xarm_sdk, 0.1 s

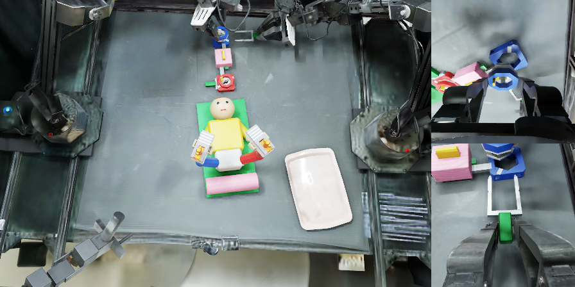R 325 -94 41, -5 84 -53, 100 5 -1, 13. L 314 31 61, -20 -45 -87, 93 -37 -3, 43. Camera -292 25 909, 28 0 -96, 5 -100 1
right.set_servo_cartesian([324.7, -94.1, 41.3, -178.8, -57.6, 91.8])
right.set_gripper_position(159)
left.set_servo_cartesian([314.4, 30.6, 61.3, -178.2, 29.5, 69.4])
left.set_gripper_position(521)

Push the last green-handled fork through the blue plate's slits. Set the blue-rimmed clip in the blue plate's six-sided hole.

right.set_servo_cartesian([327.7, -91.2, 50.8, -179.8, -58.9, 92.5])
right.set_gripper_position(0)
left.set_servo_cartesian([324.6, 27.8, 66.0, -180.2, 30.6, 68.8])
left.set_gripper_position(0)
